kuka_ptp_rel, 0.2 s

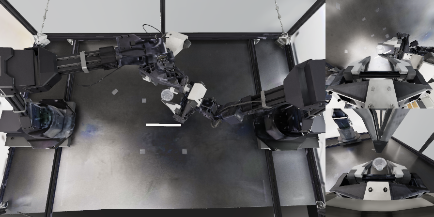R joints -3 16 50 31 -53 -14, 100 -15 103, 43 86 -28, 89 -45 1, 49. L joints 14 23 -17 -3 81 -49, 106 -7 176, -5 -6 -100, -45 -89 8, 60. Camera -158 -10 809, 28 2 -96, 1 -100 -1

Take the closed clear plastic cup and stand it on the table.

R: PTP_REL {A1 -0.02, A2 -0.12, A3 -0.12, A4 0.00, A5 0.30, A6 0.17}
R: GRIP(46.8)
